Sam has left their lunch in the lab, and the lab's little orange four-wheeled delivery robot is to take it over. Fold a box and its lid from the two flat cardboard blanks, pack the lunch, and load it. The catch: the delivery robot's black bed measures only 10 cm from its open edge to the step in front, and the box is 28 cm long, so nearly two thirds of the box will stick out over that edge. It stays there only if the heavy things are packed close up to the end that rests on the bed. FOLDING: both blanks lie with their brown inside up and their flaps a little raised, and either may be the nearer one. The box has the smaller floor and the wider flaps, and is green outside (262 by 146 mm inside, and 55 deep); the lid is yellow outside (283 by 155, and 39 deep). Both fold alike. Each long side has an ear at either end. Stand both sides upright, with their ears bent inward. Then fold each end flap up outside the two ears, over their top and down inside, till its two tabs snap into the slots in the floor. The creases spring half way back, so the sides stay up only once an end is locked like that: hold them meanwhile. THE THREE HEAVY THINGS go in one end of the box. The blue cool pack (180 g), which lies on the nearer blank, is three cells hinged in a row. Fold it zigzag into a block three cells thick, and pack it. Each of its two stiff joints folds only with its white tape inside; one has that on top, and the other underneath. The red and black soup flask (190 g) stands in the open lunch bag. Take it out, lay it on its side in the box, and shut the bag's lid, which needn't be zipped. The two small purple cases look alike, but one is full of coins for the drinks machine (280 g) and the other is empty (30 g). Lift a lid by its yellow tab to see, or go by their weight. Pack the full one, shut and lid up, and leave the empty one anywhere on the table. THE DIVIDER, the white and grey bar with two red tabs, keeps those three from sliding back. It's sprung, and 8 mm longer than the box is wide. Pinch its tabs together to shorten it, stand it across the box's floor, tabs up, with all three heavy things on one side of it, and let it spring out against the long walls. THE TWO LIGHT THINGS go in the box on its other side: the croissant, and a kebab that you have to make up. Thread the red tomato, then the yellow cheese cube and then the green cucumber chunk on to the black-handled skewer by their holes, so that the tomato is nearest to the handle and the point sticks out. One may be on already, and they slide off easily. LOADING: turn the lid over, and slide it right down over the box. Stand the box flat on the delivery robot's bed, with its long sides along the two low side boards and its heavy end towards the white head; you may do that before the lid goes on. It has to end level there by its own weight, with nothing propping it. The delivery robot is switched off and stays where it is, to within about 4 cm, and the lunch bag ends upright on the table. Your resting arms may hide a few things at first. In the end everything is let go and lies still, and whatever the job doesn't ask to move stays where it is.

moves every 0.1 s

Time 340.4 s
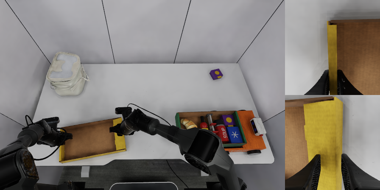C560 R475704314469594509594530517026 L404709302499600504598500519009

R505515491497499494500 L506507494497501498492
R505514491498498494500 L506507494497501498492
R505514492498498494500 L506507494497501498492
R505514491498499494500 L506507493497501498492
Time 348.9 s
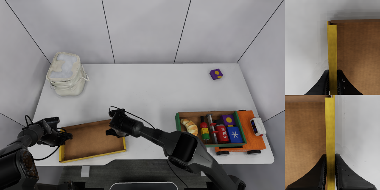C560 R476709314497599511598501519009 L404709302499600504598500519009

L501497500500500499540
L502482500501500499540
R500500501 L499465505503499500540
R503493502 L498451507503499500528
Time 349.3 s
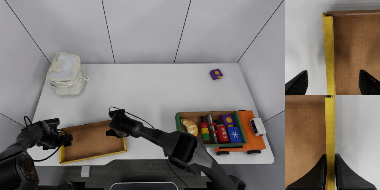C560 R477709313498599510598500519009 L406706299502600501598498518072

R506487503 L497443509504499501513
R521482506 L497446508504499501500
R535479510501500501492 L497450506504499501500
R542481526506497505492 L497462506504499501500
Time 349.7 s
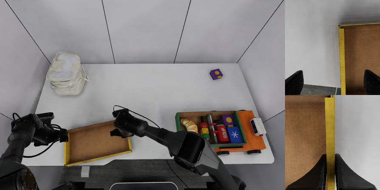C560 R485705313501600509598497522009 L406692300502600501598498518079

R541483541510495510492 L497471506504499501500
R535484556516491515492 L500480509507500503500
R532483563519489517492 L502484513511500505500
R529481567521487518492 L506485518517501509500
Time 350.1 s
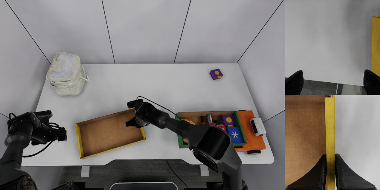C560 R498702328488597519594505532009 L407688301500600504598499517079

R527478567522486518492 L511487522521502511500
R525474567522486519492 L517485528527503511500
R523471566521487519492 L521482531531505511500
R522467566521488519492 L528478532535506507500
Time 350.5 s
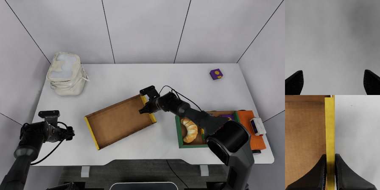C560 R507698347466589531585515551009 L413686306489596527599508512079

R522464566522488518492 L533474531537508503500
R522460565522488518492 L540471527537509497500
R521457567523489517492 L546468524537511494500
R521455566522489517492 L552465517536513489500
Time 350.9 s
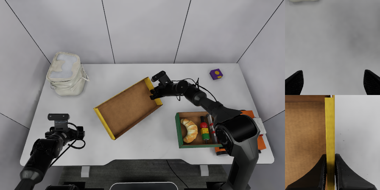C560 R513688367444572541572517567009 L425681312495581559600504503079

R520455561520489516492 L556463511536515485500
R519454556519488516492 L559461509533516481500
R519452554518488516492 L561461509530516477500
R514465536512492512492 L561459513525514473500
